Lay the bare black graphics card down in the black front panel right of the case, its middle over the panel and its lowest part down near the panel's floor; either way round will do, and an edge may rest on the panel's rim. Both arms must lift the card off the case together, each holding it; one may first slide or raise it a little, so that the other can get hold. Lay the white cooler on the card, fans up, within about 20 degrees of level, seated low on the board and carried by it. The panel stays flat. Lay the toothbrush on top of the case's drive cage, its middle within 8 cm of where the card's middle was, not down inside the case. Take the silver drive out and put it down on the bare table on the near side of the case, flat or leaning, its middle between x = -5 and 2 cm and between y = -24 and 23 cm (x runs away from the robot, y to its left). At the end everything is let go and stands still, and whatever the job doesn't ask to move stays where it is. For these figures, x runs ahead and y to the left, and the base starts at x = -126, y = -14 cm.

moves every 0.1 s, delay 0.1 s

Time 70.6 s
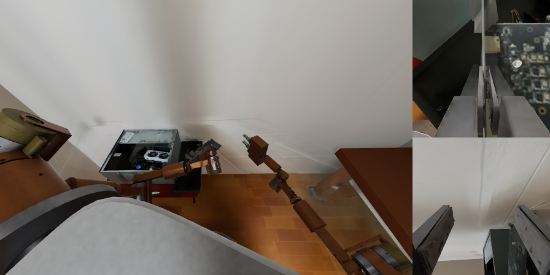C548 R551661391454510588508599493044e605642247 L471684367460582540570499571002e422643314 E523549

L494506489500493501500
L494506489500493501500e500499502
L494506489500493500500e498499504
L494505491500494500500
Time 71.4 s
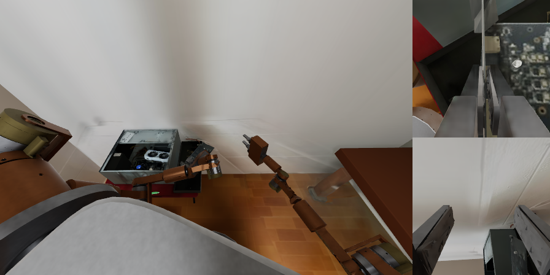C548 R551661391454510588508599493044e605642247 L466689357452582530552500585002e422644311 E523549

L494505491500494501500
L495506491500493501500
L495507490499493500500
L494508490499493500500e498500501
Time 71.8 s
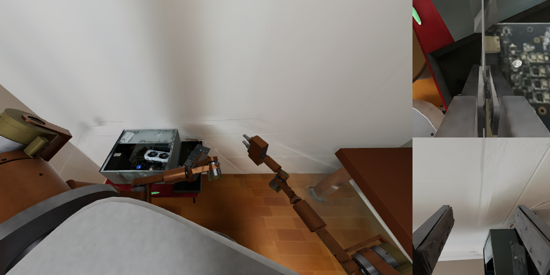C548 R551661391454510588508599493044e605642247 L463691353448582525543500590002e422644310 E523549

L494508490500493501500e497500503
L496507492500495501500
L497509493500494500500
L496511494500493500500
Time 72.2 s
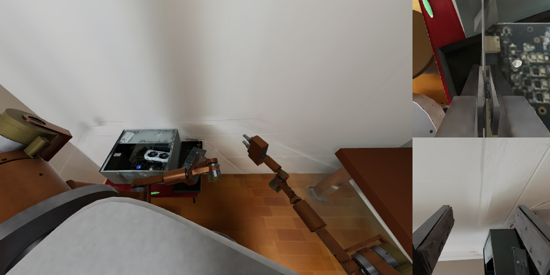C548 R551661391454510588508599493044e605642247 L461695350446582519534500594002e422645310 E523549

L497512494499493500500e500500500
L497512494499494500500e500500500
L497512495500494500500
L498507496500496500500
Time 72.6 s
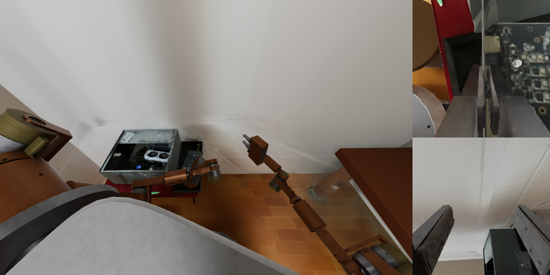C548 R551661391454510588508599493044e605642247 L460700347444582514525500597002e422645308 E523549

L498508496500496500500
L498512496500495500500
L498513496500495500500
L498512496500494500500
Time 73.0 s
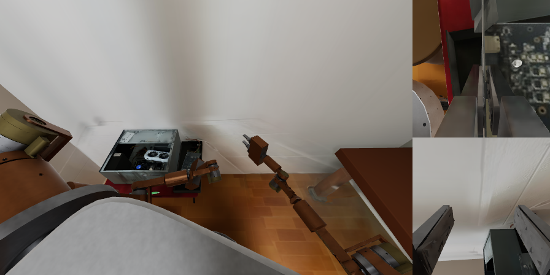C548 R551661391454510588508599493044e605642247 L460705346444582510517500599002e423645307 E523549

L498512496500494501500
L499509497500497501500
L499509498499498500500
L499511499
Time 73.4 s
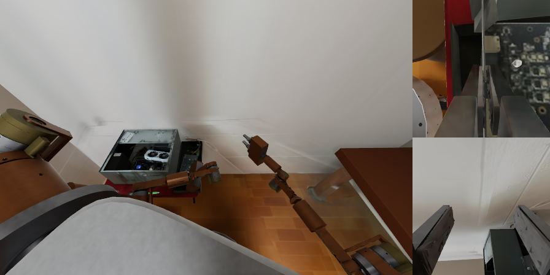C548 R551661391454510588508599493044e605642247 L459709344442581506511501599002e424645305 E523549

L499511499500499500500e503501492
L499510498500498500500e504501491
L499509498
L499508499
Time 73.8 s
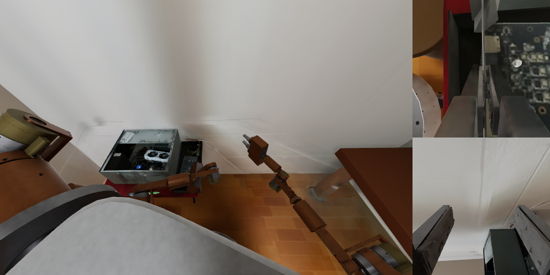C548 R551661391454510588508599493044e605642247 L458714344443582505509501600002e425646304 E523549

L499505499
L499504500
L499506500
L500506500
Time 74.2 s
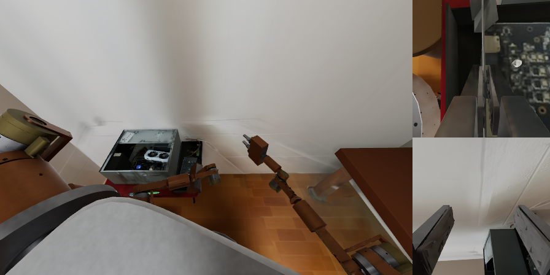C548 R551661391454510588508599493044e605642247 L458716344443582504508501600002e425646303 E523549

L500505500
L499505500
L499504500
L500504500
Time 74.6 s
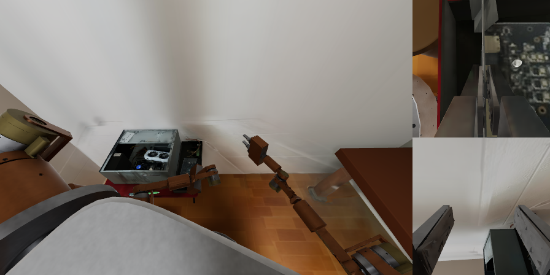C548 R551661391454510588508599493044e605642247 L458719344443582504508501600002e425646303 E523549

L500504500
L500503500
L500503500e503500495
L500504500e503500495
